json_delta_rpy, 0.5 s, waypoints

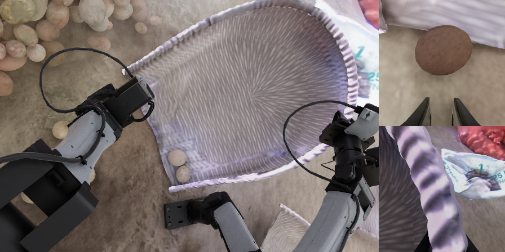R 223 -560 350, 71 -63 -33, -45 -76 47, 21. L 307 -94 17, 33 -49 -81, -84 -55 -1, 20. Camera 156 194 721, 10 -58 -80, -9 -81 58

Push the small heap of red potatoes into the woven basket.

{"right": {"position": {"x": 1.1, "y": 2.8, "z": -3.1}, "rotation": {"roll": -0.1, "pitch": 0.7, "yaw": 0.9}, "grip": 0.00}, "left": {"position": {"x": 3.8, "y": -9.9, "z": -1.2}, "rotation": {"roll": -1.2, "pitch": -0.5, "yaw": -1.1}, "grip": 0.19}}
